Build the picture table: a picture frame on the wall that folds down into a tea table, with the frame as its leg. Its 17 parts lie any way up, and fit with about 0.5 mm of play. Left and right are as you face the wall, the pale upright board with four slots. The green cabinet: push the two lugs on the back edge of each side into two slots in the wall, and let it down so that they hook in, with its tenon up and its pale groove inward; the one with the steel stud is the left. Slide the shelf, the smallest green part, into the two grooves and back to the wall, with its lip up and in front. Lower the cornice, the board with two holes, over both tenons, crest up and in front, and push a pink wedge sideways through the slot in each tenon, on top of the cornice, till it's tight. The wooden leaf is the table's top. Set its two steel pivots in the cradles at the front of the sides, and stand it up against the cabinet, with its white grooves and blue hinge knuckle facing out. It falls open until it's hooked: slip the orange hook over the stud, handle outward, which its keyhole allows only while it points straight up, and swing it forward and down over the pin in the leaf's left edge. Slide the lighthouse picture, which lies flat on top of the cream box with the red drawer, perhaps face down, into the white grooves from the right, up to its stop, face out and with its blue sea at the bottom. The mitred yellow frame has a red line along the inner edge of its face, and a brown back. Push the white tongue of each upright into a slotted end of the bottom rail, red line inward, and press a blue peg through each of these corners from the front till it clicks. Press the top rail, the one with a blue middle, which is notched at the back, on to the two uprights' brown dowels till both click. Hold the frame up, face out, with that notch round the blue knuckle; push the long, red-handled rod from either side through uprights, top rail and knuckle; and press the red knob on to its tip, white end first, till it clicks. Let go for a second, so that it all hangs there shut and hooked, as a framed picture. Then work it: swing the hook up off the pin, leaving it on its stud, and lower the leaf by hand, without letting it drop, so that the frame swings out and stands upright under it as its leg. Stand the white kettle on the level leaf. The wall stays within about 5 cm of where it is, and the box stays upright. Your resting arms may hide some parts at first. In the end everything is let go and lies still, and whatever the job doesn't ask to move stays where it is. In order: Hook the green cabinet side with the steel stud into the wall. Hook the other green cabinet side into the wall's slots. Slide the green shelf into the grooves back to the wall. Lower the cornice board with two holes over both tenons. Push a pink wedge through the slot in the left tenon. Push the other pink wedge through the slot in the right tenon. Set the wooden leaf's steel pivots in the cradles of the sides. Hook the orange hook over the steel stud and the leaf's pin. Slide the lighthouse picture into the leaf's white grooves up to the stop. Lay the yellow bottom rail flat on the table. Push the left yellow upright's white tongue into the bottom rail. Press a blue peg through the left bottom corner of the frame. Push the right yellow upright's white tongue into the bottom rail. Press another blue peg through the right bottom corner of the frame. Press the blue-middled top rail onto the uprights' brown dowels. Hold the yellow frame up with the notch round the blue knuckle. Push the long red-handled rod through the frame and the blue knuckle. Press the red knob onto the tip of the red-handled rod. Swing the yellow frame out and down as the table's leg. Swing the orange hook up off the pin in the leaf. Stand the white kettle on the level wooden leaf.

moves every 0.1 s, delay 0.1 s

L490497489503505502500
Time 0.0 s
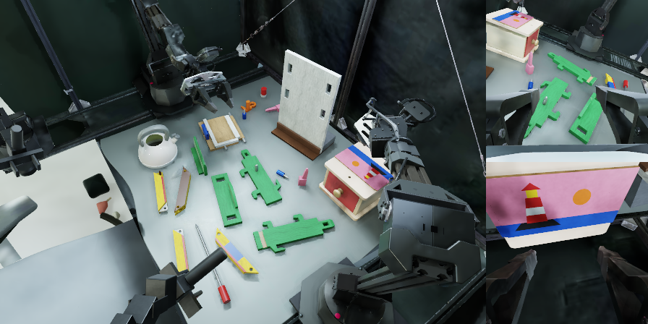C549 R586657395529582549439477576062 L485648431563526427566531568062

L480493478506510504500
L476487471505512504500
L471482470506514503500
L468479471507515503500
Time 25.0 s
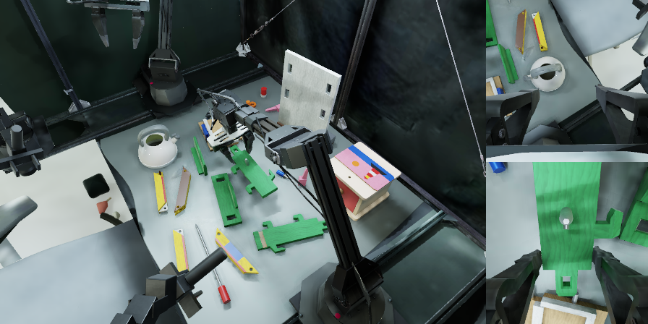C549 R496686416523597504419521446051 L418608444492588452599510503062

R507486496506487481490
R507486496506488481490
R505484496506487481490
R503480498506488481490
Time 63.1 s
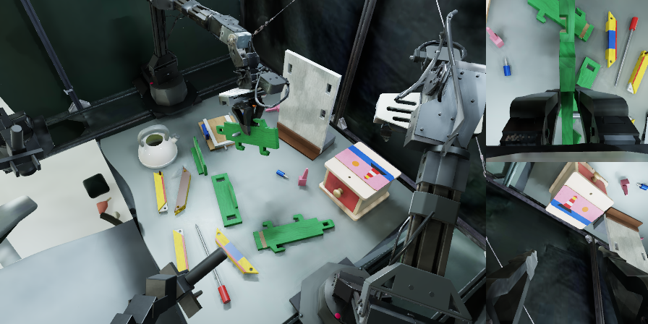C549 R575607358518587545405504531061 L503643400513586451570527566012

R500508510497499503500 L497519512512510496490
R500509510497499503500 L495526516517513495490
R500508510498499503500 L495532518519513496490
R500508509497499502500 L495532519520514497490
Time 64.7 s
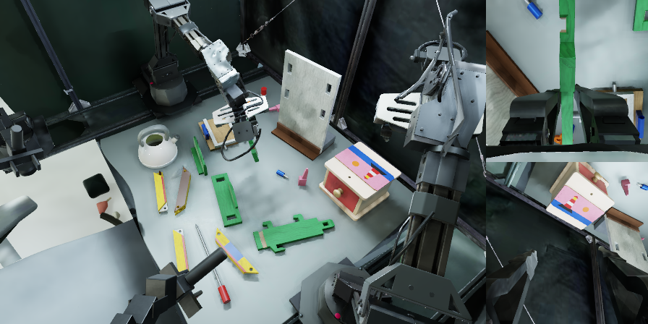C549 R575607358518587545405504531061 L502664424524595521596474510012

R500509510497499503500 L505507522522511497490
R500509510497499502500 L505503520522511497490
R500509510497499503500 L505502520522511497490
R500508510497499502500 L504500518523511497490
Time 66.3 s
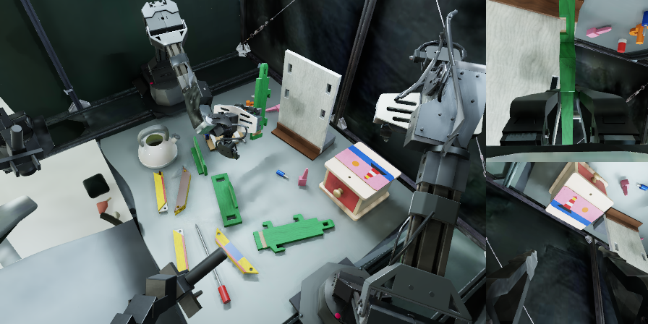C549 R575607358518587545405504531061 L509653436561536571579484440012

R500509510497499502500 L502480499524506492490
R499508510498499503500 L504479500524506491490
R499508511498498503500 L507479502524506491490
R499508510498498502500 L511486509517504494490
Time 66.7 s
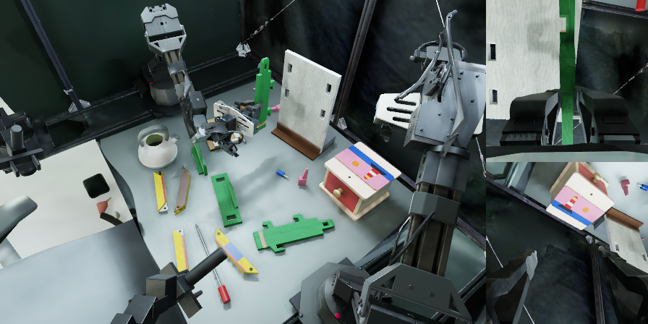C549 R575607358518587545405503531061 L511646435569512572573494431012

R500509510497499502500 L513493514510502496490
R501508509497499502500 L514497517506500498490
R500509510497499502500 L514496518504499498490
R500509510497499502500 L511494516503499498490
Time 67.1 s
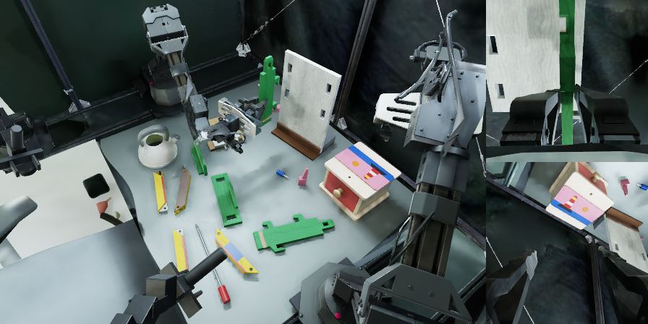C549 R575607358518587545405504531061 L515646439571505570571499429012

R500509510497499502500 L509493513502499498490
R500509510497499503500 L507493512
R499509511497498503500 L507494512
R499509510497498503500 L507493513502499498490
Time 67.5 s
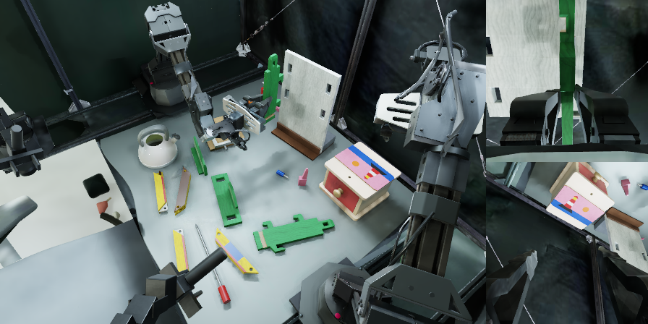C549 R575607358518587546405504531061 L517645441571504570570499429012

R500509510497499503500 L507493512502499498490
R500509510497499502500 L505494510502499498490
R501509509497499502500 L503494508502498498490
R501509510497499502500 L502494506
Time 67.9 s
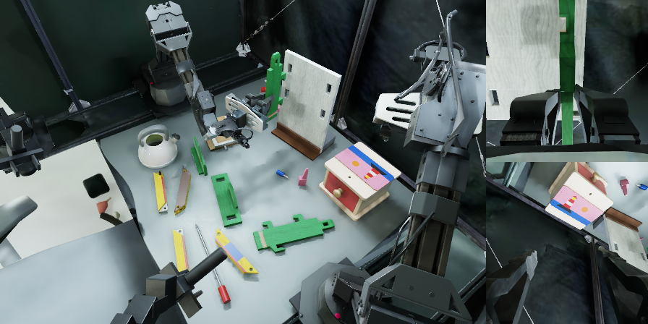C549 R575607358518587546405504531061 L519645442571504570570500429012

R501509510497499502500 L501494506
R500509510497499503500 L501494507
R501509510497499502500 L501494506
R501509510497499502500 L501494506
R501509510497499502500 L501495506
R501508509497499502500 L501494506
R501509510497499502500 L501494506
R500508510497499503500 L501494506
R501508510497499502500 L501494506
R500508510498499502500 L501494506
R500509510497499502500 L501495506
R501508510497499502500 L501495505
R500509510497499502500 L501494506
R500509510497499503500 L501494506
R500509510497499503500 L503494508
R500508510497499502500 L505495511
R500508510497499502500 L506495512
R501509510497499502500 L506495512
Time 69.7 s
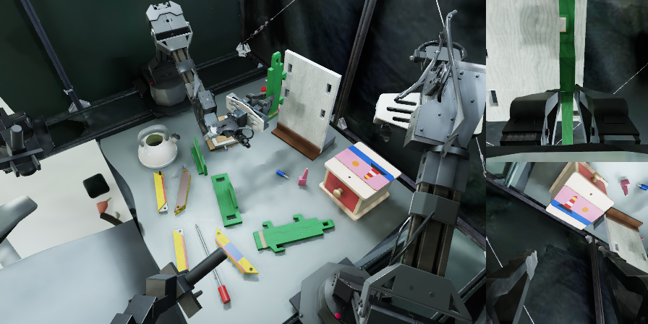C549 R575607358519587545405504531061 L520646443571504571571500429012

R500508510498499503500 L507494512
R499508510498498503500 L506494512
R500508510497499502500 L505494511
R501509510497499502500 L502494508
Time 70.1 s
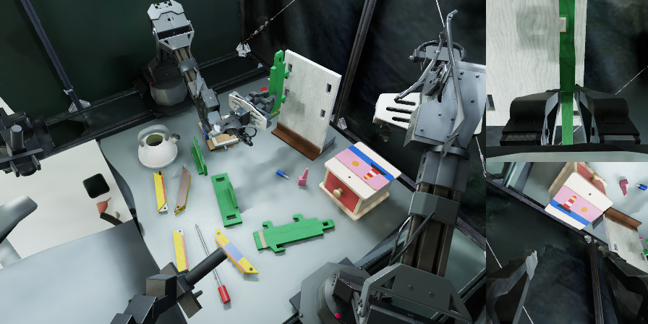C549 R575607358518587546405503531061 L521646445571504571571501429012

R501509510497499502500 L501494507
R500509510497499503500 L501494506
R500508510498499502500 L501494506
R501508510497499502500 L501494506
R501509510497499502500 L501494507
R500509510497499502500 L501494507
R500509510497499502500 L501494507
R499509510497499503500 L501494506
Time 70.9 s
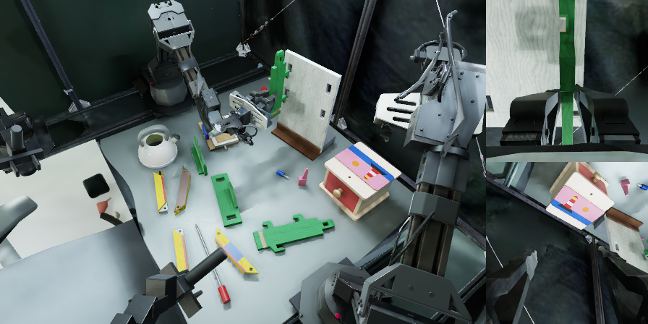C549 R575607358519587545405504531061 L522646446571504571571501429012

R499509510497499503500 L501494506
R500508510497499503500 L501494506
R500508511497499503500 L501493506
R500508510498499502500 L501494506
R500508510498499502500 L501494505
R500508510498499502500 L501495506
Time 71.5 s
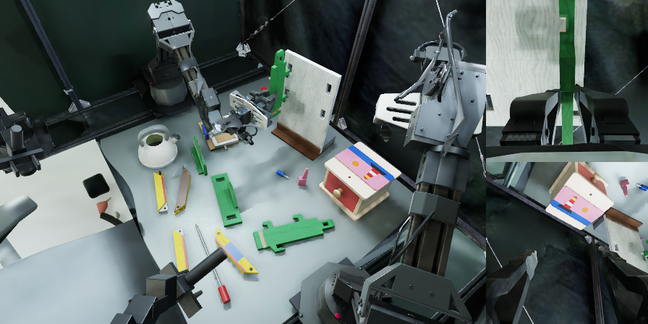C549 R575607358518587546405504531061 L522645446571503571571500429011

R500509510497499503500 L500496506
R500509510497499503500 L500496505
R501509509497499502500 L500496505
R501509510497499502500 L500497505
R501509509497499502500 L500496505
R501509510497499502500 L500496505
R501509509497499502500 L500496505
R501509509497499502500 L500496505
R500509510497499502500 L500496504
R500509509497499503500 L500496505
R500509510497499503500 L500497505
R500509510497499502500 L500496505
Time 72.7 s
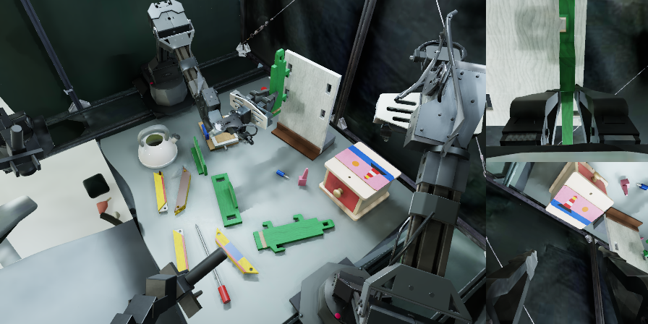C549 R575607358518587546405503531061 L522645446571503571571500429011

R500509510497499502500 L500496505
R501509510497499502500 L500496505
R500509510497499503500 L500496505
R500509510497499503500 L500496505
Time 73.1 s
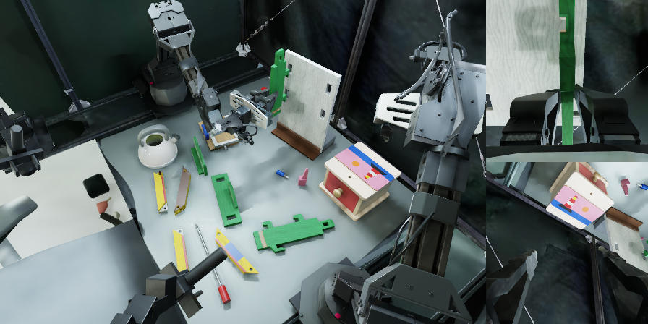C549 R575607358518587546405504531061 L522645446571503571571500429011

R500509510497499502500 L500495506501498499490
R500508510497499502500 L498495507501497498490
R500509510497499502500 L499496506501497499490
R500509510497499503500 L499497505
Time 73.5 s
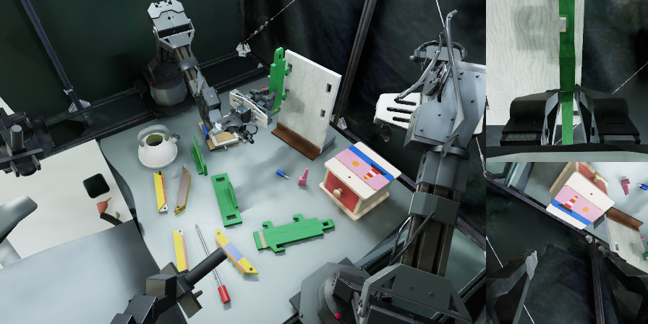C549 R575607358519587545405504531061 L521644447570502572572500430011

R500509510497499503500 L501498504
R500509510497499503500 L500498503
R500509510497499502500 L500499504
R500509510497499502500 L500498503
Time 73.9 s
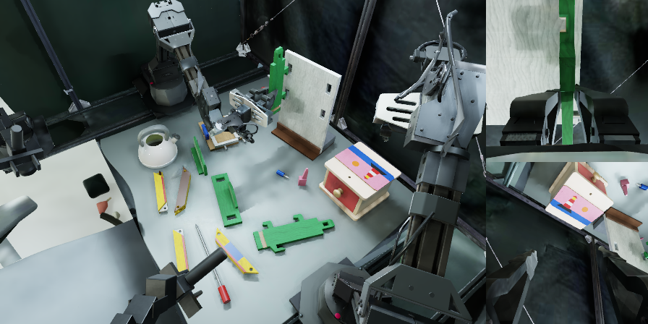C549 R575607358518587546405504531061 L521644447569502572572500431011

R500509510497499502500 L500498503
R500509510497499503500 L500498502
R500509510497499503500 L500498503
R500509510497499503500 L500499503
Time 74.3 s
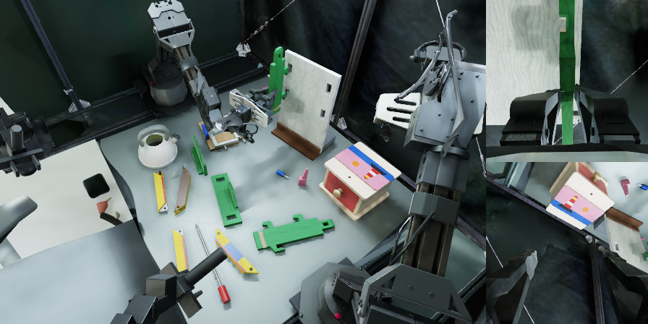C549 R575607358518587546405504531061 L521644447569502572572500431011

R500509510497499502500 L500498503
R500509510497499502500 L500499503
R500509510497499502500 L500498503
R500509510497499503500 L500499503
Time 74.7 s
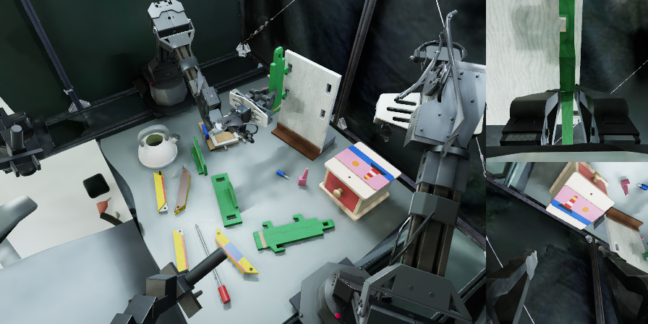C549 R575607358519587545405504531061 L521644447569502572572500431011

R500509510497499503500 L500498503
R500509510497499502500 L502498505
R500509510497499502500 L505499507
R500509510497499502500 L505498507
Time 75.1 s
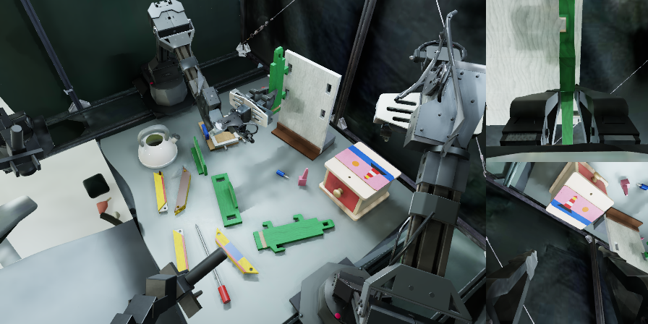C549 R575607358519587545405504531061 L522644448569502572572500431011

R499509510497498503500 L506499507
R499509510497498503500 L506499507
R500509510497499503500 L505499506
R501509510497499502500 L503499506
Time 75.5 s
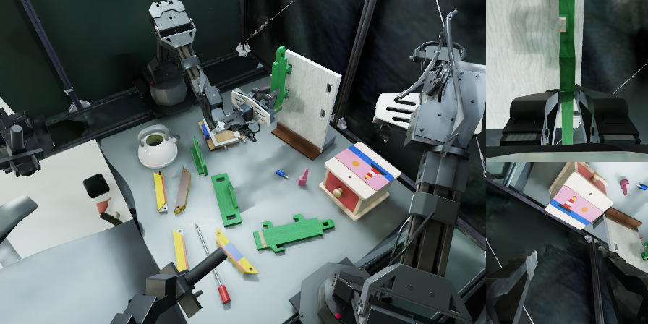C549 R575607358518587546405503531061 L523644449569502572572500431011

R501509510497499502500 L502498505
R501509510497499502500 L501498505
R501509510497499502500 L501498505
R501509510497499502500 L502499505
R501508509497499502500 L501498505
R500509510497499502500 L501499505
R500509510497499503500 L501499505
R500509510497499503500 L501498505
R500509510497499502500 L501498505
R501509510497499502500 L501498505
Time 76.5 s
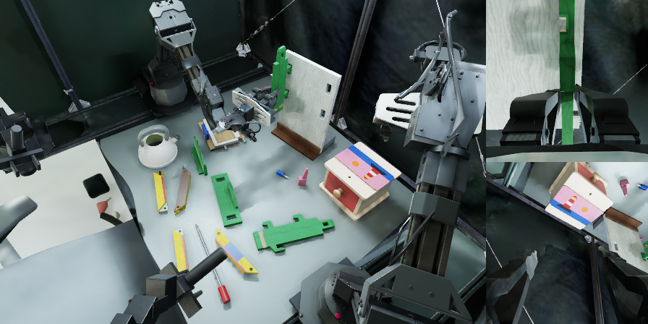C549 R575607358518587546405504531061 L523644449570502572572500430011

R501508510497499502500 L501498504
R500509510497499503500 L501498505
R500509510497499503500 L501498504
R500508510497499502500 L501498504
R501509510497499502500 L502499505
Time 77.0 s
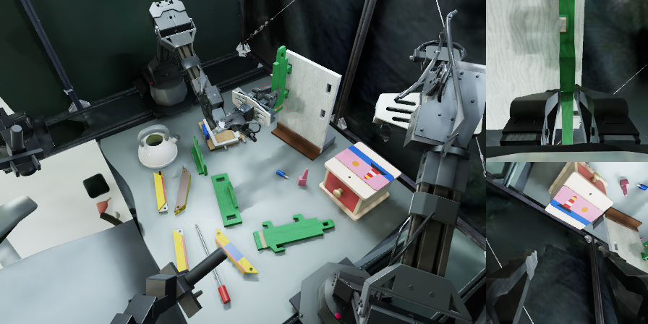C549 R575607358518587546405504531061 L523644449570502572572500430011

R501508510497499502500 L501499504
R501509510497499503500 L501499504
R500509510497499503500 L502498505
R501509510497499502500 L502499505
R501508510497499502500 L501498504
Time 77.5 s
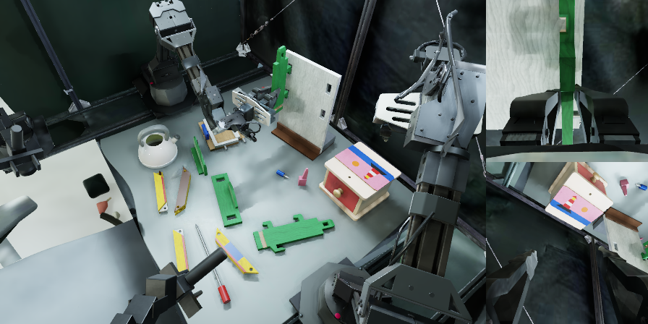C549 R575607358518587545405504531061 L523644449570502572572500430011

R501508510497499502500 L501499505
R500509510497499502500 L500499505
R501509510497499502500 L500499505
R500508510497499502500 L501499505
R500508510497499502500 L501499505
R500509510497499503500 L501499505
R500509510497499503500 L501499505
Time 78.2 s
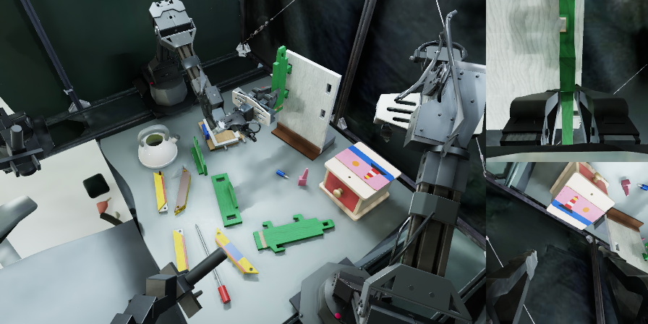C549 R575607358518587545405504531061 L523644449570502572572500430011

R500508510497499503500 L501499505
R500509510497499502500 L501499505
R500509510497499502500 L501499504
R501508510498499502500 L500499504
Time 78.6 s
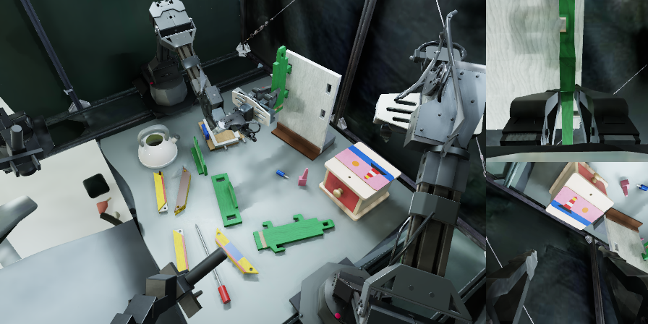C549 R575607358518587545405504531061 L523644449570502572572500430011

R500508511498499502500 L500499504
R500508510497499503500 L500499504
R500509510497499503500 L500499504
R500509510497499503500 L501499503
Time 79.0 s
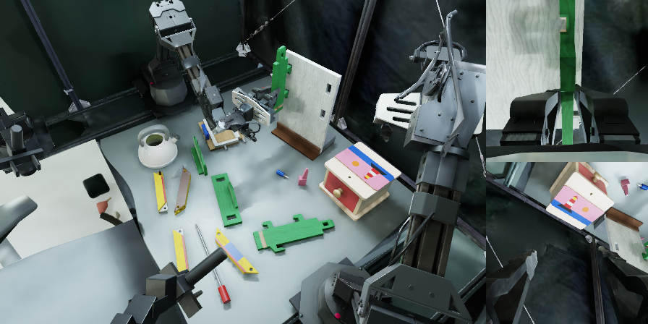C549 R575607358518587545405504531061 L523644449570502572572500430011

R500509510497498502500 L500499504
R500508511497499502500 L501499504
R501509510497499502500 L500499504
R500509510497499502500 L500500504
R500508510497499502500 L501499504
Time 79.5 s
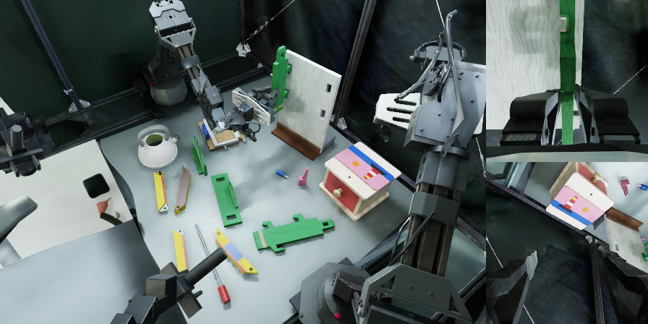C549 R575607358518587545405504531061 L523644449570502572572500430011

R500508510497499503500 L500499504
R499509511497498503500 L501499504
R500508510498499502500 L500499503
R500509510497499502500 L500500504
